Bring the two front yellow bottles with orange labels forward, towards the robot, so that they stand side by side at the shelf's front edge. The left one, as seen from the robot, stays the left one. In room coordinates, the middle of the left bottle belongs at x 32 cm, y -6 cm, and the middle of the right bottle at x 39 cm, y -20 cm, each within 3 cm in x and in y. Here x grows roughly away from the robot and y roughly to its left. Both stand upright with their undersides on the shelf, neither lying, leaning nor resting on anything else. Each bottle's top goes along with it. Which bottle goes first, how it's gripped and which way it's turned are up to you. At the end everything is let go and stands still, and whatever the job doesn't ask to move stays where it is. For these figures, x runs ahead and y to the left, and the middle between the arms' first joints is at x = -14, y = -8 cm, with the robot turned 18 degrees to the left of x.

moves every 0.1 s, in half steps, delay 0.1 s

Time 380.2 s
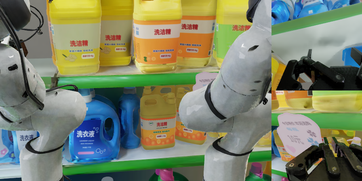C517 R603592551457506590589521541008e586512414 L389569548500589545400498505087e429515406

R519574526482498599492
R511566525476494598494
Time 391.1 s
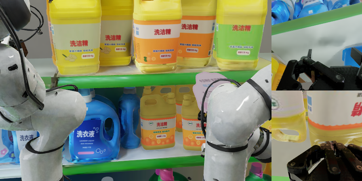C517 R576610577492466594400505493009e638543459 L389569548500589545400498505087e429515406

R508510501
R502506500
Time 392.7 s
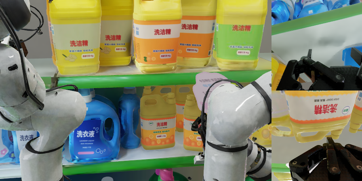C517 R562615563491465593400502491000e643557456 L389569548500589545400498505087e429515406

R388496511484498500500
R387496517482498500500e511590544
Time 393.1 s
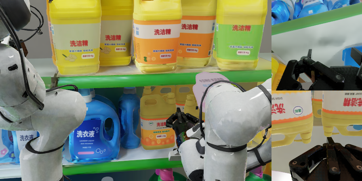C517 R538613566489476597401500489000e645574466 L389569548500589545400498505087e429515406

R396500508482500500500
R413506506488498501500
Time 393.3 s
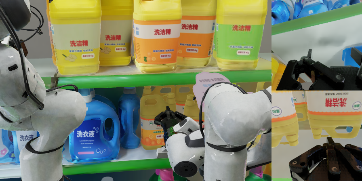C517 R527613566490482598401499489000e643585473 L389569548500589545400498505087e429515406

R435508504490498499500
R474510501e487500545
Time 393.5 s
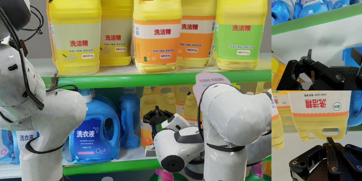C517 R520613567489485598401498489000e641591480 L389569548500589545400498505087e429515406

R496504500e498480520
R504500498
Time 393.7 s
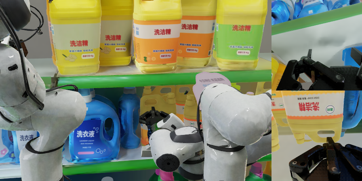C517 R519613567489486598401499489000e640591483 L389569548500589545400498505087e429515406

hold
R500504498
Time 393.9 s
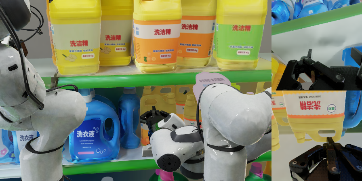C517 R519613567489486598401499489000e640589484 L389569548500589545400498505087e429515406

R500504498
hold
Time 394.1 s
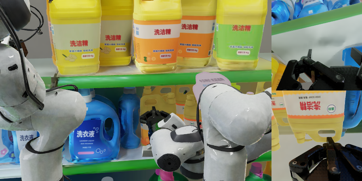C517 R519614567489486598401499489000e640589483 L389569548500589545400498505087e429515406

hold
hold
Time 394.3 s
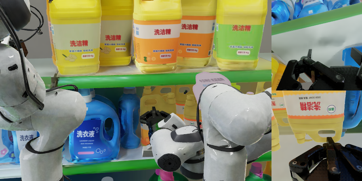C517 R519614567489486598401498489000e640589483 L389569548500589545400498505087e429515406

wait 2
R495496522
R491492545500504502500
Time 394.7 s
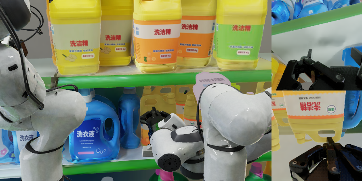C517 R519614567489487599401499489000e640590483 L389569548500589545400498505087e429515406

R489490555e481486554
R486494547e481464562
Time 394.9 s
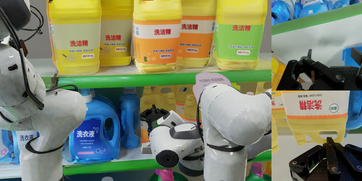C517 R519613573491487599400497491000e639590487 L389569548500589545400498505087e429515406

R492492533
R498492530
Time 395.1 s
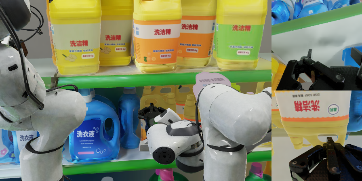C517 R517612577490486599401498490000e637588492 L389569548500589545400498505087e429515406

R503500523e491466521
R498496520e488456531
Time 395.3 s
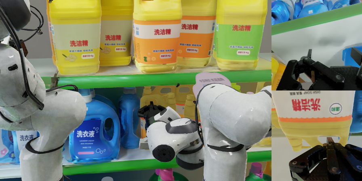C517 R518612579491487599400498491000e636585494 L389569548500589545400498505087e429515406

R494494519
R494498519
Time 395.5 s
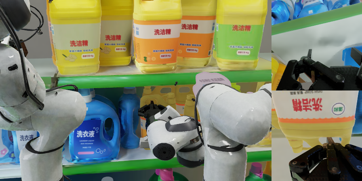C517 R517611581490487599401498490000e635582496 L389569548500589545400498505087e429515406

R501502510500500502518e495484511
R500500502500500500518e497482508
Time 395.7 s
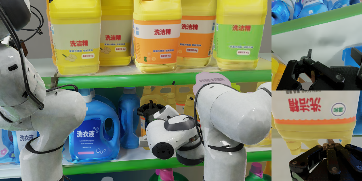C517 R517612582491487599401497490002e635580498 L389569548500589545400498505087e429515406

R500498500500500500515
R500498502502500500506
